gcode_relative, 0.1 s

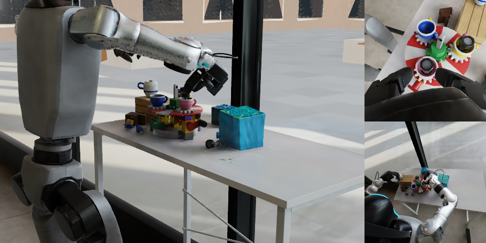R 367 -34 137, -24 63 -73, 94 34 -1, 34, tips -26 57 126, -26 98 118, -53 38 50. L 326 166 208, -7 -60 -80, 85 -45 27, 15, tips 20 71 120, 21 91 122, 50 39 48. Camera -589 -1060 372, 65 72 -22, 74 -67 1

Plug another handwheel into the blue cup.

T1 G91 G1 X-2.8 Y-3.7 Z1.4 A-2.3 B-3.4 C2.1 S44.7
T1 M100 (thumb) -0.2 -1.0 0.1
T2 G91 G1 X0.0 Y0.0 Z0.0 A0.0 B0.0 C0.0 S22.6
